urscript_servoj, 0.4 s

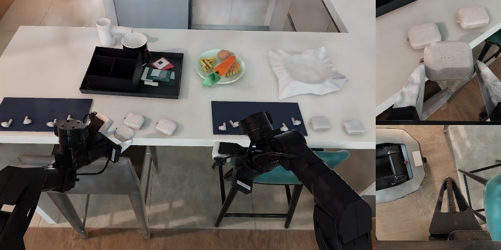R joints 25 128 -115 60 25 -51, 364 -85 61, 8 49 -87, 99 -17 -1, 0. L joints -4 120 -56 -32 -25 12, 482 225 58, 77 -48 -42, -53 -84 0, 59. Camera 5 15 751, 61 2 -79, 6 -100 2
servoj([0.4310, 2.2380, -1.9992, 1.0497, 0.4444, -0.8857]) # right
rq_move(255) # right
servoj([-0.0680, 2.0904, -0.9827, -0.5625, -0.4448, 0.2021]) # left
rq_move(105) # left

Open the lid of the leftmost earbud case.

servoj([0.4384, 2.2062, -1.9447, 1.0118, 0.4356, -0.8694]) # right
servoj([-0.1366, 2.1111, -0.8787, -0.7424, -0.6234, 0.2397]) # left
rq_move(206) # left
